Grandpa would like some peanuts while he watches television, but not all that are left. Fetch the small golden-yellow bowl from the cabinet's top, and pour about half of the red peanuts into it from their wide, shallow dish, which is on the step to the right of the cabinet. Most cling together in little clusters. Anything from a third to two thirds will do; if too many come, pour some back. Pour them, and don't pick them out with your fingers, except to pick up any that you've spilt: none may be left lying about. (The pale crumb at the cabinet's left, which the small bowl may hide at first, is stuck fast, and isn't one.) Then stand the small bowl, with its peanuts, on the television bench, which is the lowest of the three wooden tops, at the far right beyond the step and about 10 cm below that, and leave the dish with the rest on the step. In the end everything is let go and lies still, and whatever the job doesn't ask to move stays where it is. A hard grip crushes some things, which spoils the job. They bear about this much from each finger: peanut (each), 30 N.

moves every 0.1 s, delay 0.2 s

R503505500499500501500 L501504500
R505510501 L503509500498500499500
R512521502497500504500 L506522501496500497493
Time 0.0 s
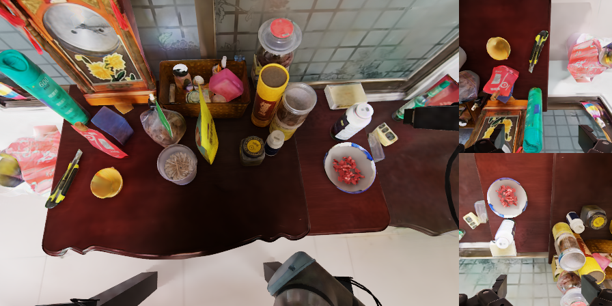C571 R581580294496588548400499493088 L378580279499588548400501495088

R517532502496500506500 L510533501494501496493
R527548504494500509490 L516552502491501493485
R534563504493499512490 L520567503489502492485
R543578506491499515484 L524584503486502490481
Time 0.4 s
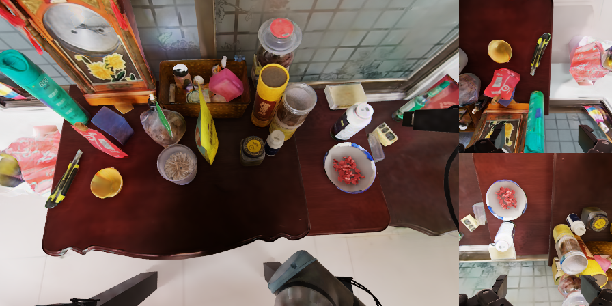C571 R584585294493589546400496493088 L380586279501590544400503495082

R549589506490499517484 L528596503484502488482
R553596506489499518481 L530604503483502487479
R555600507489499519487 L532609503482502487480
R556602506488499520483 L532611503481502486479
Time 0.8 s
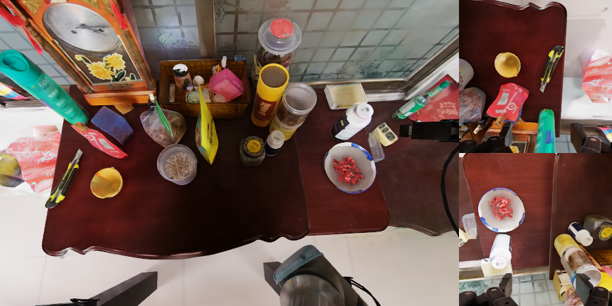C571 R595604296482591539402483494075 L386606280509594534401511496064

R557603507488499520486 L533612503481502486480
R557604506488499520482 L531607502482502487480
R557604506488499520487 L529602502483502487482
R557605506488499520483 L525588501485502489485
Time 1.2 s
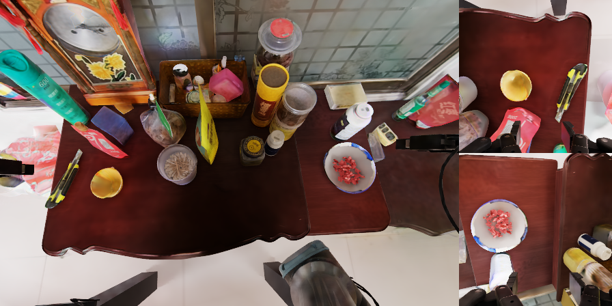C571 R607625298469590530405469495063 L393629281519596520402521495049

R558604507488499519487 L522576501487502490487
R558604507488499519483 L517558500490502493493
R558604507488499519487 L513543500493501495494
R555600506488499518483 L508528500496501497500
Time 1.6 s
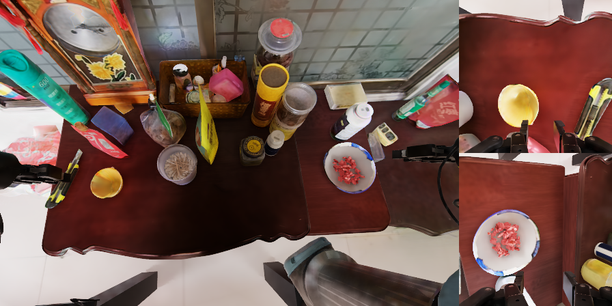C571 R623653300452585520413451499049 L400653282530595506405530493030

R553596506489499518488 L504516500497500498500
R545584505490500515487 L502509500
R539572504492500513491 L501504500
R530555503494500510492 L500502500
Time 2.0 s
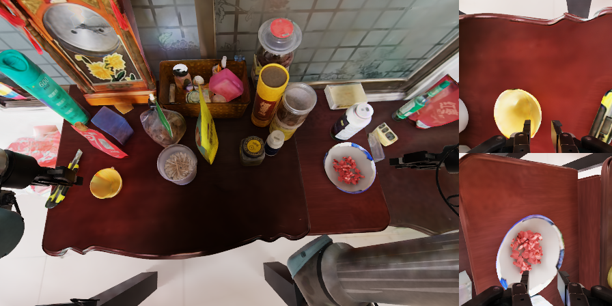C571 R636677302439579511421439504036 L401660282532595503406532493028

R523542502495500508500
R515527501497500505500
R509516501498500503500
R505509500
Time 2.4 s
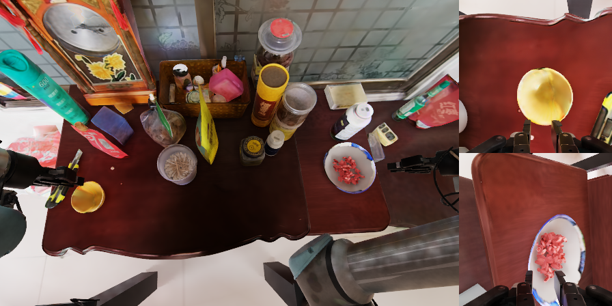C571 R642689302433574508426433507029 L402660282532595502406532492028

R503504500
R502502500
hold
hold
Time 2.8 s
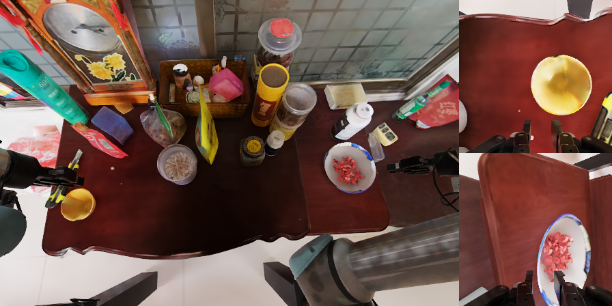C571 R643691303432573507427432507029 L401660282532595502406532492028

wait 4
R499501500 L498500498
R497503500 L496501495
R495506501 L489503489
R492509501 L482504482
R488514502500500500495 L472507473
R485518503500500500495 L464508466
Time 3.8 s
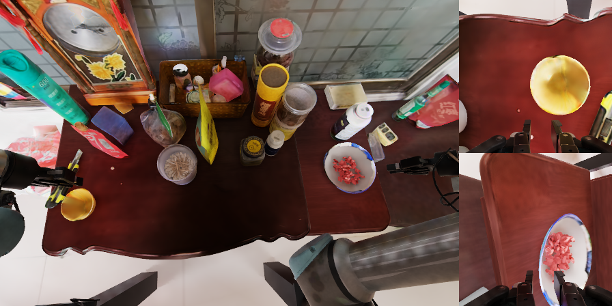C571 R644692303432573507427432507029 L400660281532595503406532492028

R483520503500500500494 L461511462
R482521503 L460515460
R481520503 L472521468500500500495
R481519503 L484527477500500500495
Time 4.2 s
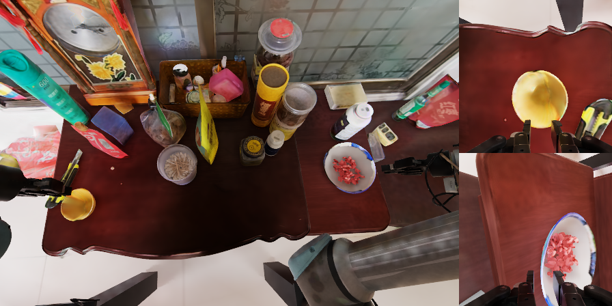C571 R640697303433573507427432507023 L392662273532595503406532492028

R483517502 L495530486500500500494
R484516502 L503532493
R487513502 L505528496
R489510501 L506524498
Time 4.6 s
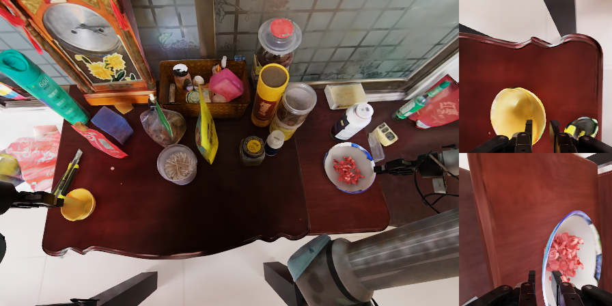C571 R637701304433574507427432507023 L388668268532595503406532493023

R492507501 L505517498
R494504501 L503511498
R496502501500500501478 L502506498500500500478
R497501501500500501478 L501504498500500500478
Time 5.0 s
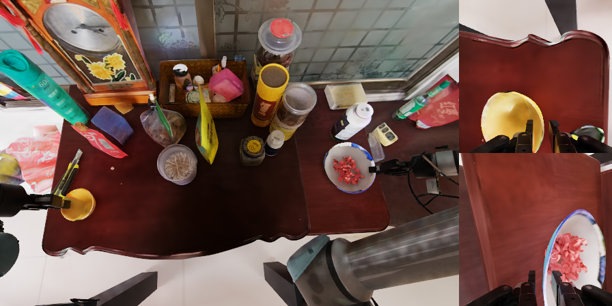C571 R635703304433574507427432507023 L389673268532595503406532493023

R498501500500500501478 L501502499500500500478
L501502499
R500500500500500500485 L501502499499500500492
L500502499
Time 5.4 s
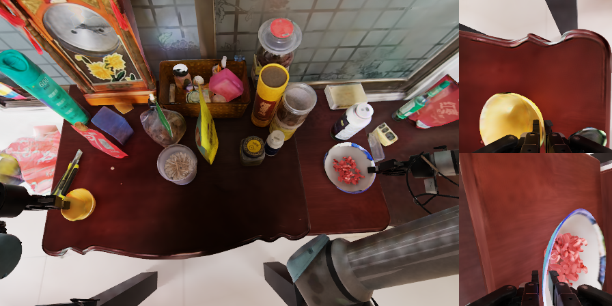C571 R634704304432573507427432508004 L389674268532595503406532493003

L500501498
hold
hold
hold
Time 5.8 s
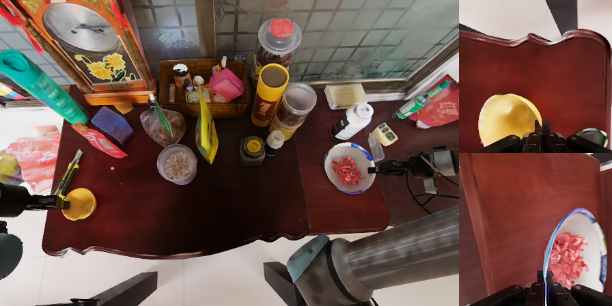C571 R634703304432573507427432507004 L389674267532595503406532492003

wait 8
R499495500 L500495500
R499490500 L500490500
R500477495 L506478499
R500465490 L512467500
R496449481 L535467498
R493436473 L557471496
R480431463499501499497 L579479494
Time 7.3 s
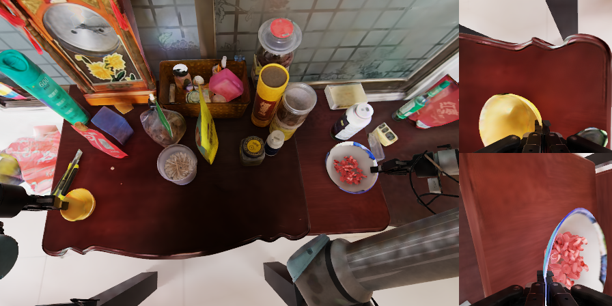C571 R634697303432573507427432507004 L391669267532595502406532492003

R468429456 L594485492
R457431451498502498497 L604490493
R449433448498502498497 L609493494
R439439450498502496497 L612496497
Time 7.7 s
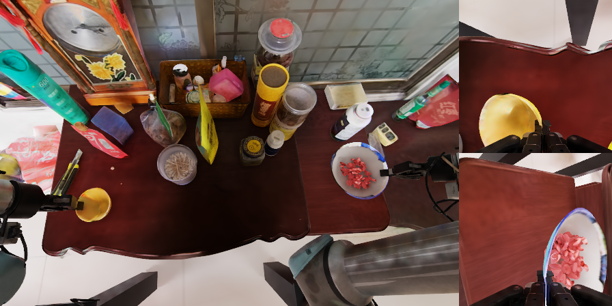C571 R629681294433574507427432508004 L410664266532595502406532492003

R432443453499502495497 L614498500
R423452461499502493497 L615501503
R416460467500502491497 L616501505
R410467474500501490497 L616502507
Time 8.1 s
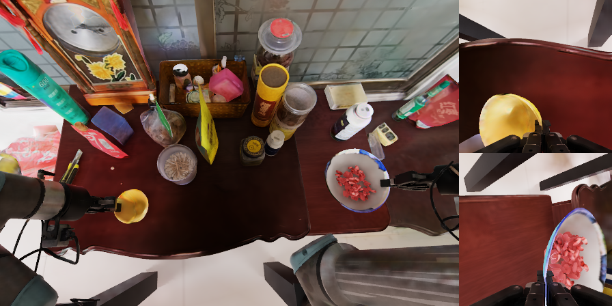C571 R614665282436576507425435510004 L437664266532595502406532492003

R406473479501501489497 L616502507
R404476482501500488497 L614502507
R403478484501500488497 L611502507
R403479485501500488497 L594510506
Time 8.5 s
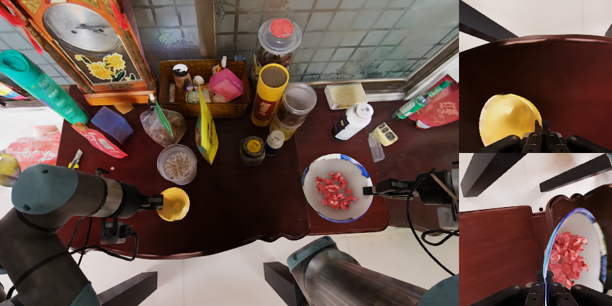C571 R593657276443582508419442511004 L464664268532595502406532492003

R404479485501500487497 L577519505
R407478486501500484497 L552524503
R411477487502500481497 L532527502
R418476489502500477497 L518523501
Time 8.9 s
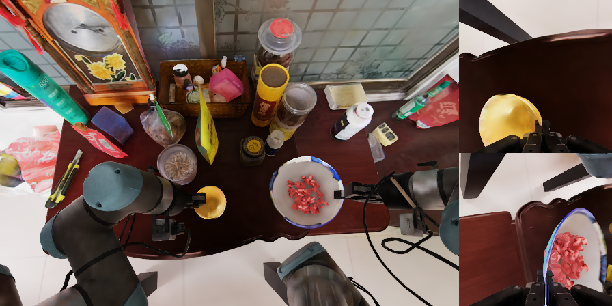C571 R573652273451587508414450511004 L484667269532595502406532492003

R425475491503500474497 L509519501
R432475493503500471497 L505513501
R437474494504500470497 L502508501
R446474496504500471497 L500505501
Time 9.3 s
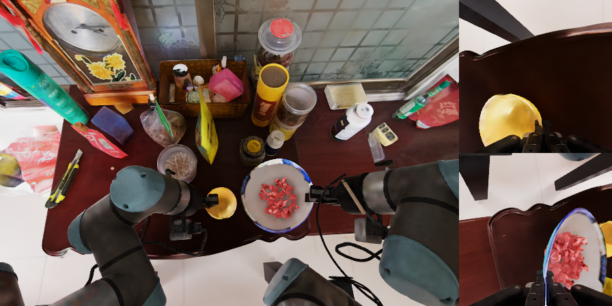C571 R550646270470595508405470510004 L490673269532595502406532492003

R454475498504500472497 L500503500
R465480499504500477497 L499502500
R473483500503500481497
R482489501503500488497
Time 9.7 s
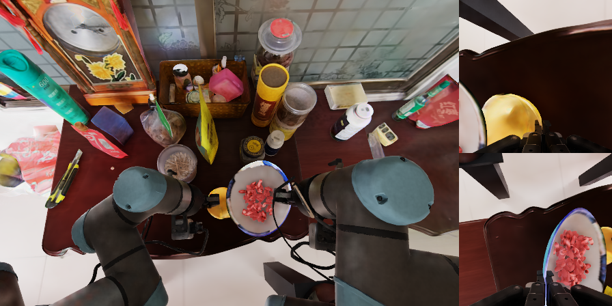C571 R539641269491599510401490510004 L491674270533595503406533492003

R489493501502500492497
R494496502501500496497
R497497502
R499498502
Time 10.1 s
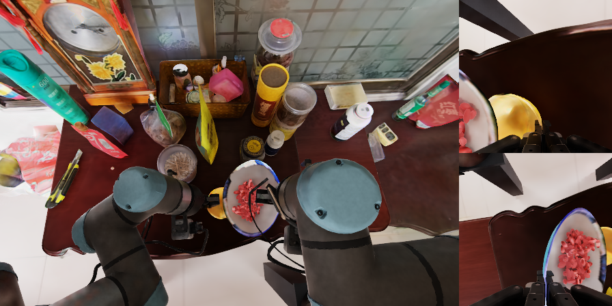C571 R534638268504599512401503510004 L491674270533594503406533492003

R499499501
hold
hold
hold
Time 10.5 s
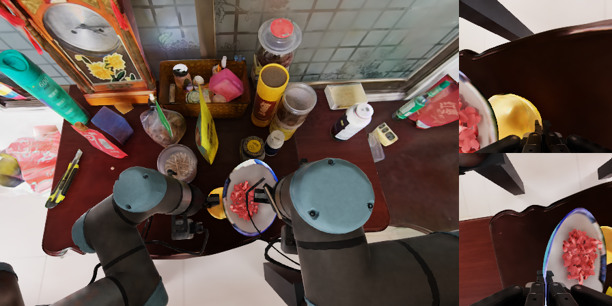C571 R534638269505599512401504510004 L491674270533594503406533492003

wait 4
R500500500500500499497
R500499500501500498497
R498499499501500495497
R497498499501500492497
R495496498501500489497
R494496498501500488497
R493495498501500487497
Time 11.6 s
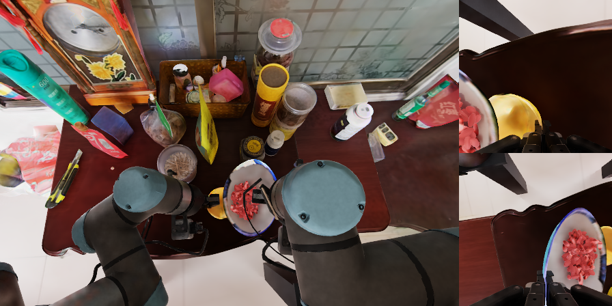C571 R533638268510599513401508510004 L491674270533595503406533492003

R492494498501500488497
R491494498501500488497
R491494499501500489497
R490494499501500490497
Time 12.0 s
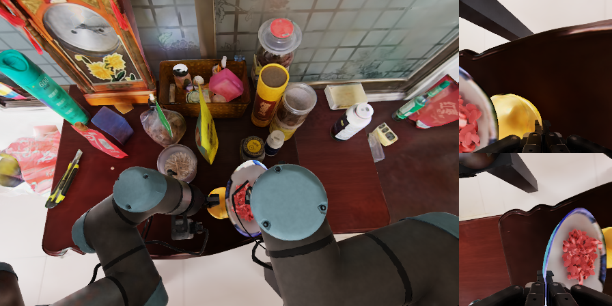C571 R531636268520597514402519510004 L491674270533595503406533492003

R490494499501500490497
R491494499501500492497
R493495499501500493497
R495497499500500495497
